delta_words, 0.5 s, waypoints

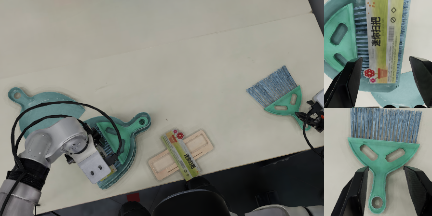R 382 883 245, -44 73 52, 77 0 64, 43. L -170 816 120, 5 100 -8, -82 0 -57, 56. Camera 937, 0 96 27, 100 0 0

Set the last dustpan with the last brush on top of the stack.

R right 0 open 1 L left 16 up 3 away 6 ccw 7 close 1
